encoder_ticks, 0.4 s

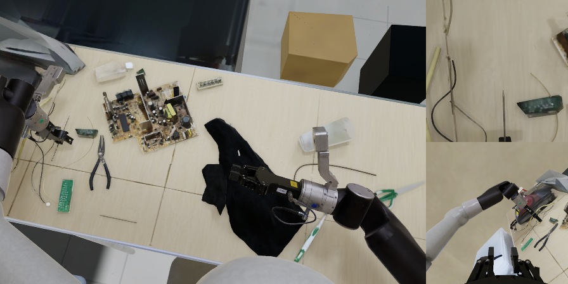R joints 38 49 -52 -113 103 26 24, 338 57 294, 5 99 10, 67 4 -74, 25. L joints 89 115 -62 -49 -67 63 -40, 399 594 30, 0 -1 -100, 2 -100 1, 2. Camera 116 61 1036, 35 8 -93, 22 -98 0
2475,2607,1455,767,3226,2343,2322,25,3064,3361,1341,1488,1281,2764,1593,2

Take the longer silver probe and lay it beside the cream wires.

2475,2607,1455,767,3226,2343,2322,26,3065,3368,1356,1497,1265,2756,1600,0
